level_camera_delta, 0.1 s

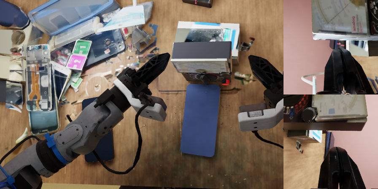R -12 611 166, -58 21 79, 3 -96 27, 0. L -171 610 186, 71 21 67, -3 96 -28, 0. Camera 712, -33 93 18, 94 33 0

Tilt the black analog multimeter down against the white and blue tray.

R493499502 L503500500
